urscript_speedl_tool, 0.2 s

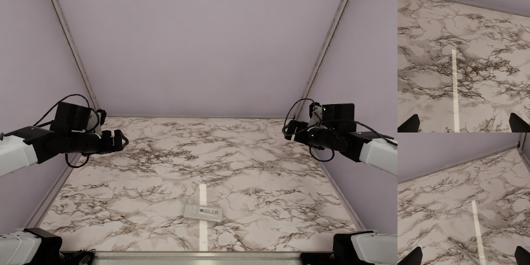R 368 435 526, -9 56 83, 96 27 -8, 94. L -287 450 473, 24 68 69, 96 -28 -6, 94. Camera 644, 1 64 77, 100 -2 0

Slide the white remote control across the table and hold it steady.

speedl(in_tool([0.000, 0.000, 0.000, 0.00, 0.00, 0.00]), a=5) # right
rq_move(0) # right
speedl(in_tool([-0.019, 0.025, -0.001, -0.10, -0.01, 0.14]), a=5) # left
rq_move(38) # left
